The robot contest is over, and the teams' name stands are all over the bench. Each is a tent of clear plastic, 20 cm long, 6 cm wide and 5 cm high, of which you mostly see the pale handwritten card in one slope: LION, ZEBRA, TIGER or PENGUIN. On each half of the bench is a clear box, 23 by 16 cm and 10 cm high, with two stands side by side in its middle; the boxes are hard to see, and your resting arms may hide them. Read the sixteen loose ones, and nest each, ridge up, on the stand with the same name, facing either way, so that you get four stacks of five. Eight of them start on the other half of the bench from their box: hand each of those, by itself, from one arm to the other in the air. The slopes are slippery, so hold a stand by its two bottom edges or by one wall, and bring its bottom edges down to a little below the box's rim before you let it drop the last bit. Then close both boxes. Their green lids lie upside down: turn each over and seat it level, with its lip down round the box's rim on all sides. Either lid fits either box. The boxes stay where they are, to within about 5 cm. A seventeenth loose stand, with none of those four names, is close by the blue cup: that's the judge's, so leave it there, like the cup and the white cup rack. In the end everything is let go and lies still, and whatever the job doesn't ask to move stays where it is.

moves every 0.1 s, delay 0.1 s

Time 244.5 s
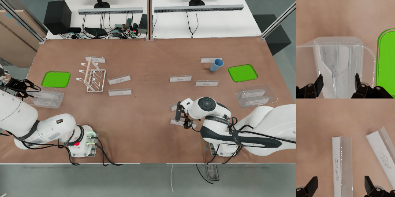C569 R563710288500600500521500598088e644566252 L270712338520598494511504599061e345578295

L499513510504499500490
L500514510504499500490
L499514510504499500490
L498511509504499500490
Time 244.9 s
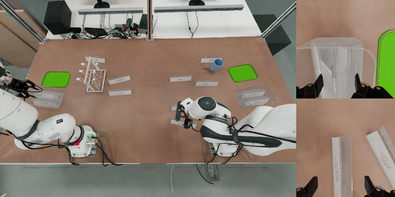C569 R563710288500600500521500598088e644566252 L270714338519598494511504599061e344579296

L498508508504499500490
L498506508504499500490
L498504508504499500490
L498504508505499500490
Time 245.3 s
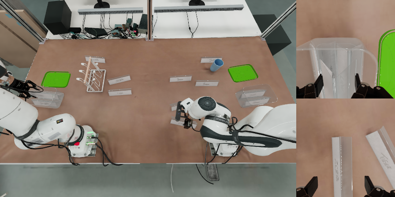C569 R563710288500600500521500598088e644566252 L271716338519598494511504599061e344580297

L498504508505499500490
L498504506503500500490
L499503503
L500502502
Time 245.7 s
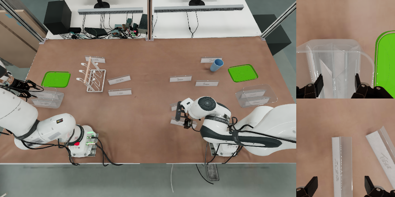C569 R563710288500600500521500598088e644566252 L270716340520598497510501599061e343580298

hold
hold
hold
hold
R497508500 L500499500500500500514
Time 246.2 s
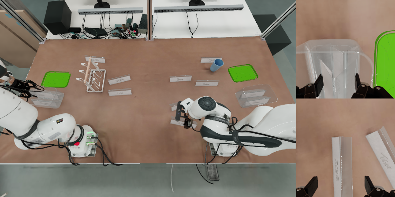C569 R563710288500600500521500598088e643566252 L270717340519598498510500599061e343580298

R494516500 L500499500500500500510
R490528500 L500499500500500500510
R487538499 L500499500500500500506
R485544499 L500487500
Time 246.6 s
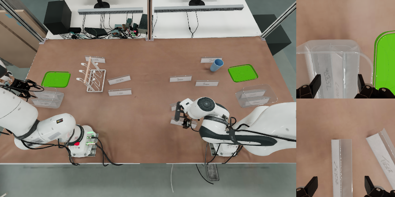C569 R562713288498600500521500598088e639565255 L270717340519598498511500599072e343580298

R483546501 L501475499
R480546503 L502463499
R477544504 L504454496
R481532503 L505461494
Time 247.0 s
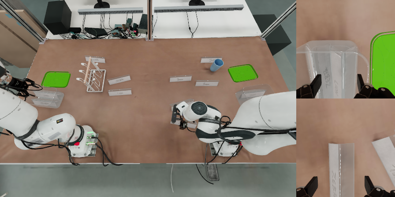C569 R559725289499600501520499598088e622566266 L269712342519598500511498599071e344579296

R486523501 L506463492
R490514503 L506468491496499500500
R493508504 L506471490496499500500
R494504504 L506477491496499500500
